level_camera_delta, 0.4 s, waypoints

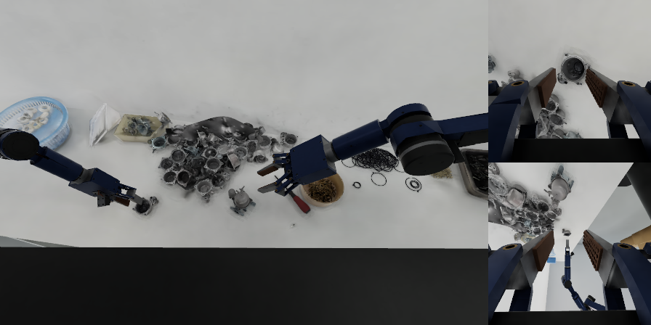R 53 533 271, -70 71 0, 0 0 -100, 41. L -356 705 283, 34 94 0, -94 34 1, 42. Base. Head 0 58. Camera 778, 0 85 52, 100 0 0

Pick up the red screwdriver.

R510515498496504495502 L500500500500500500502 B500500500
